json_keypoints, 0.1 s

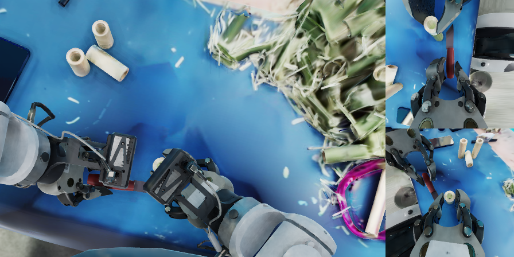R 315 80 63, 39 79 -47, 90 -44 1, 26. L 279 160 50, 3 -54 -84, -100 -6 0, 20. Camera 190 8 995, 20 4 -98, 21 -98 0
{"right": {"points": [268.6, -14.5, 120.1, 294.5, 90.6, 63.4, 336.0, 70.3, 63.6]}, "left": {"points": [275.1, 225.1, 150.5, 259.2, 158.7, 49.8, 298.9, 161.2, 49.7]}}

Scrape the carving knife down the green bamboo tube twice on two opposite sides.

{"right": {"points": [267.2, -16.2, 116.1, 304.3, 82.1, 57.5, 322.3, 73.3, 57.5]}, "left": {"points": [277.1, 217.4, 151.3, 271.0, 151.3, 50.7, 290.9, 152.6, 50.7]}}
